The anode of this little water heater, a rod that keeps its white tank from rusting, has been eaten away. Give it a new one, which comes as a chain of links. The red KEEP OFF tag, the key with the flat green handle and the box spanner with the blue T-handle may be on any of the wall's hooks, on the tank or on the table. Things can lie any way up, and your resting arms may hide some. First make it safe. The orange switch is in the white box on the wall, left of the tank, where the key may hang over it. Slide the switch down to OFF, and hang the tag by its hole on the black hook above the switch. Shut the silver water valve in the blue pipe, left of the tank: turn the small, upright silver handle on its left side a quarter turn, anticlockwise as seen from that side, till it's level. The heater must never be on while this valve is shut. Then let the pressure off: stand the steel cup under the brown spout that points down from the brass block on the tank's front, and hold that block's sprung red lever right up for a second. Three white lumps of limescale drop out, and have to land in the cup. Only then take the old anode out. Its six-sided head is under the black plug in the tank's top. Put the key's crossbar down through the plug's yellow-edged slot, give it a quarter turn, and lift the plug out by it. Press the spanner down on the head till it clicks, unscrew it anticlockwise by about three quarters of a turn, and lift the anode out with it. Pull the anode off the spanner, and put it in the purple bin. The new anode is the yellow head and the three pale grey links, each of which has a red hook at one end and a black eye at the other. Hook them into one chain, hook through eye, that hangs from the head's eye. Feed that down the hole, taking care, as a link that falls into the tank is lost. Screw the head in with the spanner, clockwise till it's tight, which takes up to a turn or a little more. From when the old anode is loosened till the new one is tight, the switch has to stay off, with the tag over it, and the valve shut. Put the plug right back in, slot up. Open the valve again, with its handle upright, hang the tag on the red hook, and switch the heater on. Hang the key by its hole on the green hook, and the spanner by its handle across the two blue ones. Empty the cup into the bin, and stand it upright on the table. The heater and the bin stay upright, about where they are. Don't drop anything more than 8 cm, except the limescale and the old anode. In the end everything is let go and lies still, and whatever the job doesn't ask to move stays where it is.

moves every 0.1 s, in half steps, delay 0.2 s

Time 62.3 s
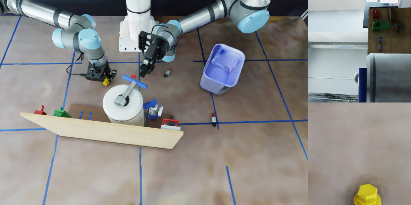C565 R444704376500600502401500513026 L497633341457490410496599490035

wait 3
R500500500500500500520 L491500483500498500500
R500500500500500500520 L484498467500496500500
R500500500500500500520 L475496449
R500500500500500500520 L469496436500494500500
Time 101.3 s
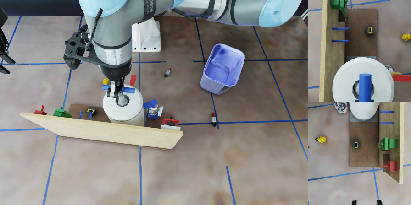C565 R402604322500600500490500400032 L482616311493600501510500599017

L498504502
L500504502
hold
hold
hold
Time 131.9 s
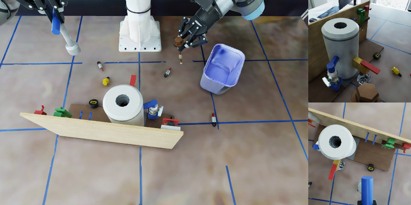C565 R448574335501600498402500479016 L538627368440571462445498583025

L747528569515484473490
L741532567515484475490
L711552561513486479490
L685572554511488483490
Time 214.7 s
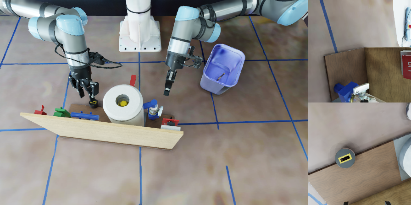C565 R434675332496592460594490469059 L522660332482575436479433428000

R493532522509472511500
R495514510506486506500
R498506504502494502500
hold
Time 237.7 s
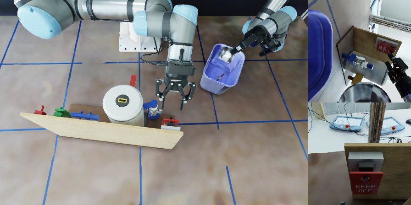C565 R524643308493571430400500510063 L590644374418526448507416447068

L522506497563482557490
L514506499540490536490
L508504500523494519490
L504504500512498509490
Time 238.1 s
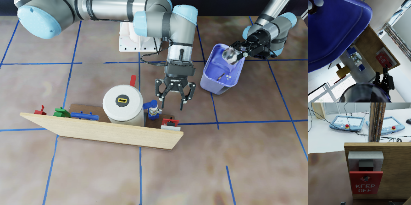C565 R524643308493571430400500510063 L593645373417518447536446424068

L502502500506498504490
hold
hold
hold
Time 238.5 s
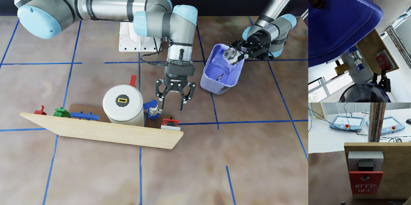C565 R524643308493571430400500510063 L594645373417518447539451422068

R499510486 L498502502498504494490
R498520470 L498500504497508486490
R495536448 L493498510494516466490
R496546432 L491494514489524449490
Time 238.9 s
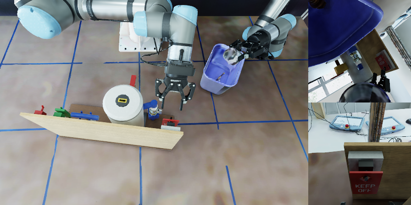C565 R524644307493571430401500510063 L594645373417518447538450422068

R496548430 L489492517486532431490
R497548434 L489490521482538419490
R499538448 L489488523483542411490
R500530460 L489486523481546407490
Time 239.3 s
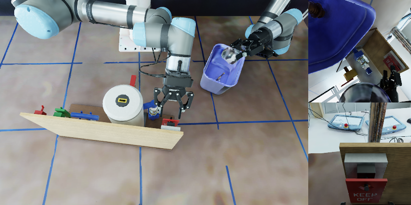C565 R523650299493571430401500510063 L592644374418535455518440422068

R501518474 L489486525483546405490
R503508484 L489484525483546405490
R502502492 L491484526483546407490
R504498496 L491484526483544409490
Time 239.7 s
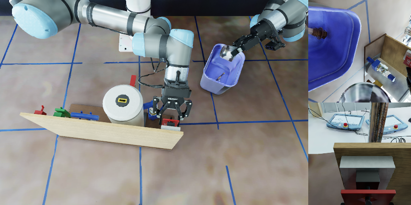C565 R522654295493571430401500510063 L590643377430562465478434428068

R504496498 L493484524486540419490
R504496498 L495486522488534429490
R504494500500500500460 L497490518491526445490
R502494500500500500460 L499492514492520460490
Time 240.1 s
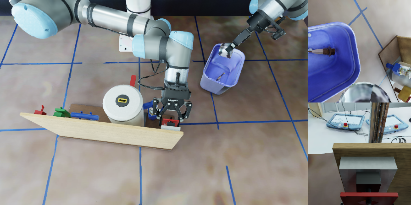C565 R523655294493571430401500510063 L589642379451582470444444439068

R502494500500500500460 L501494510495514476490
R502496500 L502496506497508486490
R502496500500500500460 L502498504498504492490
R502496500500500500460
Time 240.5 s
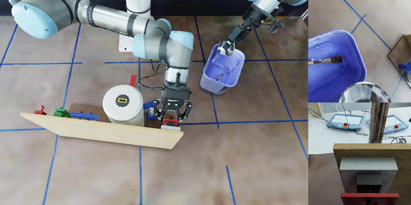C565 R523654294493571430401500510056 L588641381462588471431452445068

R502496500500500500460
R502496502
R502496502
R502496502
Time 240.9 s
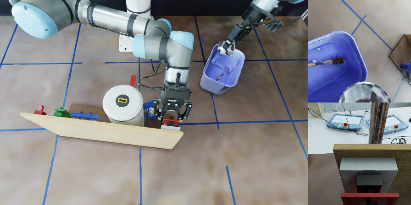C565 R523654294493571430401500510056 L588641381463588471430453446068

R502496502
R502496502
R502496500
hold
hold
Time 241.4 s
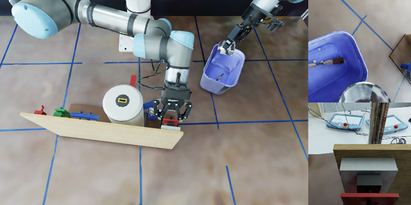C565 R523654294493571430401500510056 L588641381463588471430453446068

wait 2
R500490500
R500478500
R500478500
R500482500
R502488506
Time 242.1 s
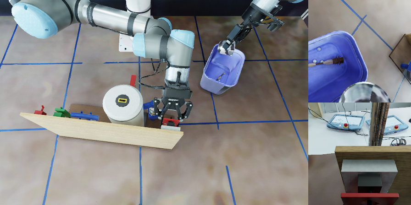C565 R523652294493571430401500510056 L588640381463588471430453446067

R501494514
R502498530
R504500546
R509502565 L477514475486510491490
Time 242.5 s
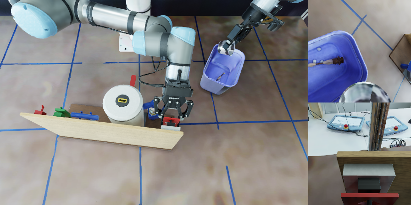C565 R523651295492571430401500510056 L588640381463588471430453446067

R510502575 L454528452473518483490
R500466576 L416544419452534467490
R486434573 L383556396434544456490
R472376567 L353562394423552446490
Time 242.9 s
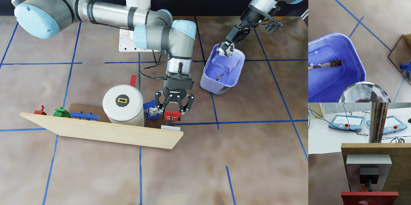C565 R524649302493571430401500510056 L585643377466588467426453453067

R459332562 L329564401415556439490
R429322556 L313568430415556435490
R403326551 L302572456415554433490
R356366542 L298568491419548436490
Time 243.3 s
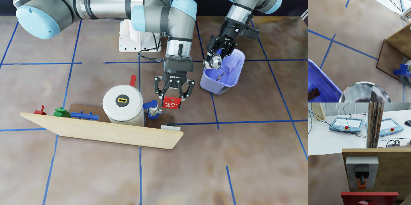C565 R522633310493571430400500510056 L568651364475580445409461485067

R318404538 L299564517423544438490
R282444535 L336582529441534449490
R258472531 L374602531454526462490
R242490531 L419630526471516474490
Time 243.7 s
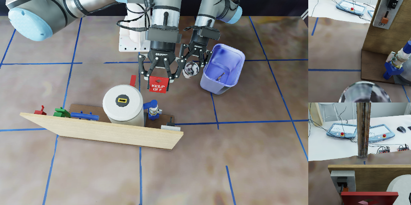C565 R504617315493571430400500510056 L544659362481564425402487514067

R234498530 L451650517483510485490
R234512526 L475662511492504494490
R238522524 L488668507
R251546517 L494642504
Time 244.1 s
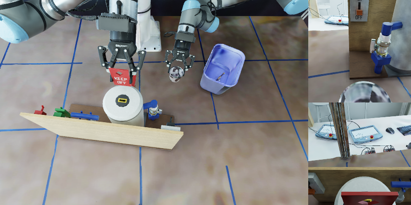C565 R473615319493571430400500510056 L535675364482557419402499521067

R263566510 L498612504
R280596500 L498584502
R292620493 L500566502
R304638486 L498544502
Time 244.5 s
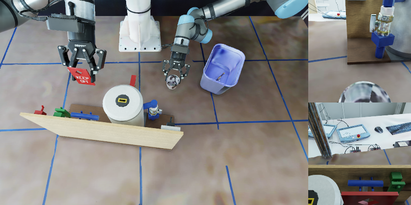C565 R444621320493571430401500510056 L534692365482556419402499521067

R313652482 L498528502
R346642464 L498516502
R374632449 L498508502
R413602443 L498504502
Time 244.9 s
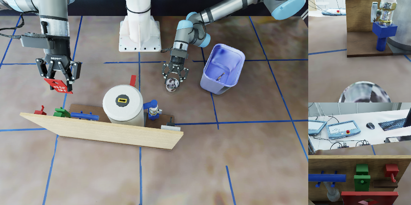C565 R422637318493571430400500510056 L534697365482556419402499521067

R443578445
R466552460
R479534473
R487520485
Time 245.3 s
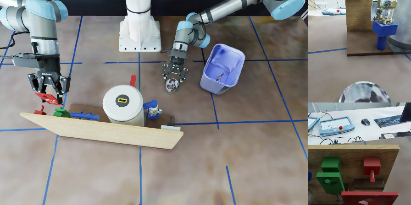C565 R412648312493571430400500510056 L534697365482556419402499521067

R492514492
R494508496
R496508498
R496506500
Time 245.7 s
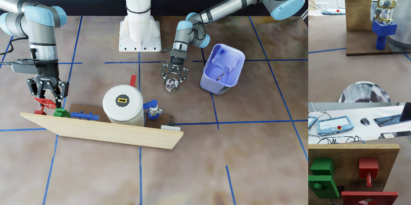C565 R411650310493571430400500510056 L534697365482556419402499521067

R496506500
R496506500
R496506500
R496506500
R496506500
R496504500
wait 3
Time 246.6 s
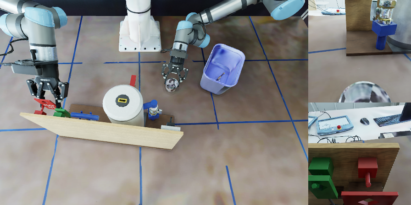C565 R410651310493571430401500510056 L534697365482556419402499521067

hold
hold
R500500494 L500500500500500500521
R499502486500500498490 L502500500500500500521
R499502486 L502500500500500500521
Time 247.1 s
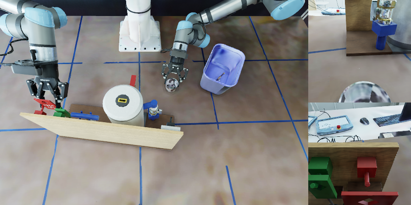C565 R410651310493571430401500510056 L534697365482556419402499521067

R501500488 L502500500500500500521
R499500480 L503488512500500500520
R499500472 L505476526500500500505
R498498462 L511452553
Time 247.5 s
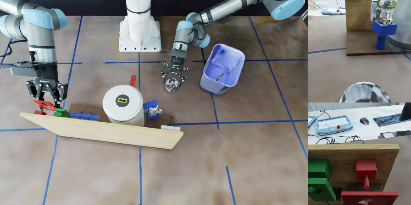C565 R410651308493571430401500510056 L534697365482556419402499521088

R496498454 L516432577
R498498464 L511402555498498500491
R499498474 L507380526498496500491
R501510484 L495356472496492500477
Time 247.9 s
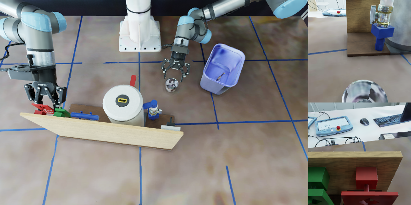C565 R409651304493571430401501510056 L536691371482556419402499521088

R500520492 L486340427494490500477
R500520496 L480340389494488500473
R502516498 L475346363494488500476
R502510500 L470368340494490500478
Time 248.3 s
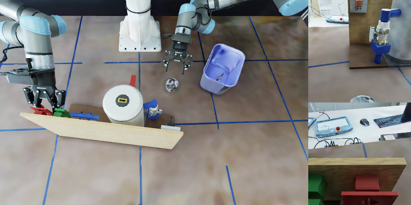C565 R409653302493571430401501510056 L535674367485555418402500518071

R502506500 L469390324494492500483
R502504500 L468416310494492500485
R502504500 L469436298496494500489
R502504502 L469452296496494500489
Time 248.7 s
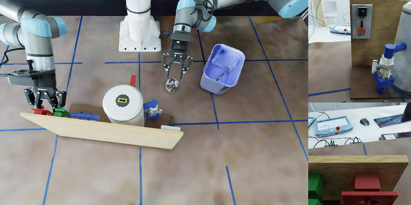C565 R409654302493571430401501510056 L531658348488553416401500514051

L469462294496496500492
L472468314496496502492
L475472334496496502494
L481478371
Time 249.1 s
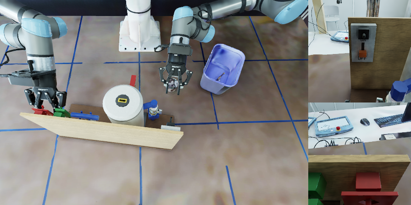C565 R410654302493571430401501510056 L527653324491551415401500511042

L485484403
L491490437
L494494464
L497498480
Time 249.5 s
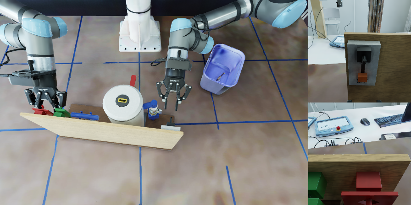C565 R410654302494571430401501510056 L525650309491550414401500510038

L499500490
L498500494
hold
hold
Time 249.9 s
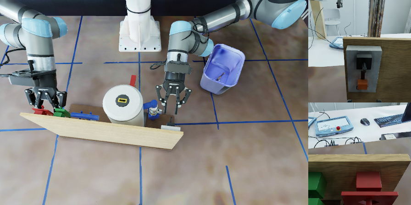C565 R410654302494571430401501510056 L525650307491550414400500510038

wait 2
R498500500500500500514 L497510478
R498500500500500500506 L496518456
R498500500500500500506 L494528432
R498500500500500500506 L492536415500502500500
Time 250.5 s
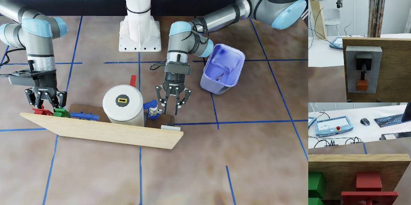C565 R410654302494571430401501510056 L525651305491550414400500510038

R500492508500500500506 L492534423
R501484514 L493532436
R504464534 L496522456
R507446550 L497514474
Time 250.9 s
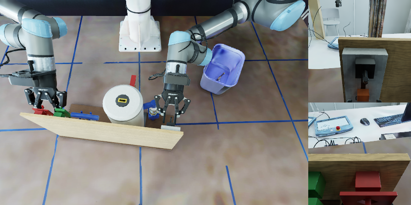C565 R409654302493571430401501510061 L524655296491550414401500510038

R509432567 L499506486500500500462
R508422575 L500502492500500500462
R508424573 L500500496500500500462
R507430566
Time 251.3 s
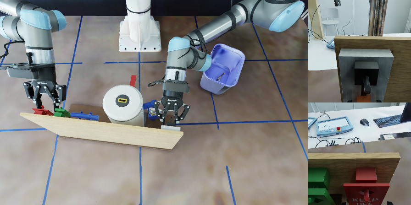C565 R410648308493571430401501510061 L524656293491550414401500511038

R505444552 L500500500500500500472
R504456540 L500500500500500500480
R503470526 L500488500500500500480
R503482516 L500474500500500500480
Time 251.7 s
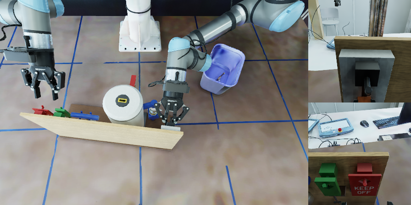C565 R411640316493571430401501510061 L524656293491550414401500511020

R502488508 L500460500
R502492504 L500450500
R502494502 L500458500
R502496502 L500468500
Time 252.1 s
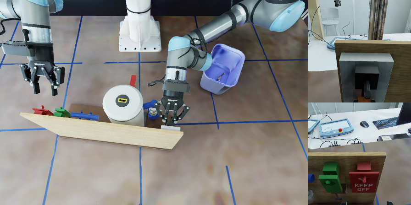C565 R411639318493571430401501510061 L524654293491550414401500511020

R502496502 L500480500
L500488500
L500492500
L500494500
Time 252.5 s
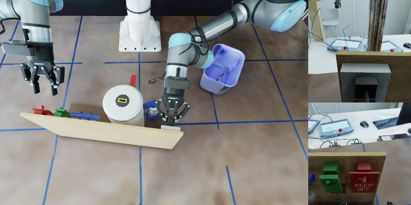C565 R411638318494571430401501510061 L524650293491550414401500511020

L500496500
L500496500
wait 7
L500496500500500500517
L500496500500500500517
L500496500500500500517
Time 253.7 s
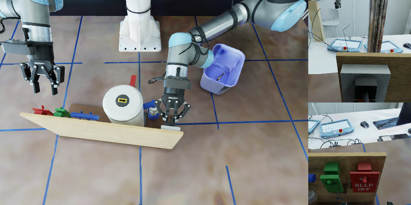C565 R411638318494571430401501510061 L524650293491550414401500511020

L500496500500500500517
L501490510500500500515
L501486520
L505472548
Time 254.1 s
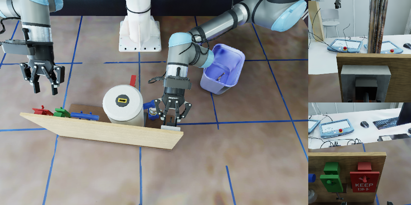C565 R411638318494571430401501510061 L524650292491550414401500511037

L508462575
L509450597
L512442609
L511444605
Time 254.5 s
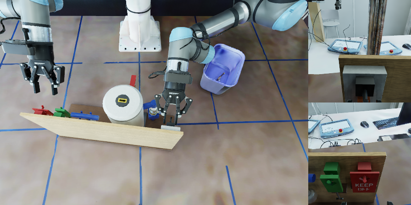C565 R411638318494571430401501510061 L524646298491550414401500511037

L511448597
L508460577
L507470558
L504482538
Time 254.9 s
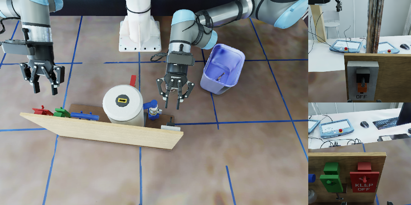C565 R411638318494571430401501510061 L525639310491550414401500511037

L503492524
L501498514
L502500508
L502502506
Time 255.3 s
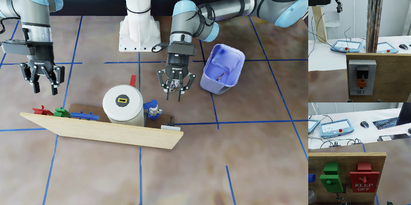C565 R411638318494571430401501510061 L526636314491550414401500511037

L500502504
L500502504
L500504502
L500504502
L500504502
L500504502
L500504502
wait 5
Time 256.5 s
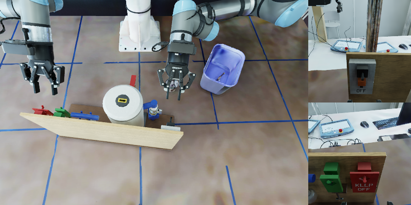C565 R411638318494571430401501510061 L526637315491550414401500511037

hold
hold
hold
hold
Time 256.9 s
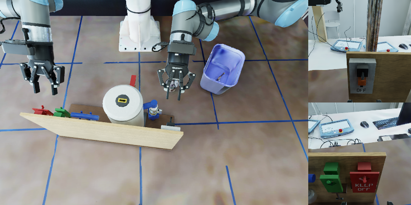C565 R411638318494571430401501510061 L526637315491550414401500511037

hold
hold
hold
hold
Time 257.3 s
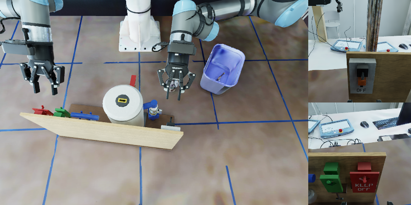C565 R411638318494571430401501510061 L526637315491550414401500511037

hold
hold
hold
hold
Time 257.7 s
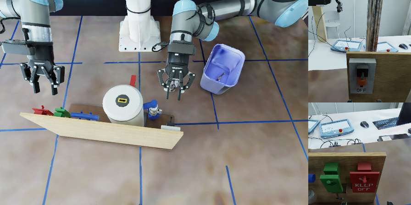C565 R411638318494571430401501510061 L526637315491550414401500511037

done
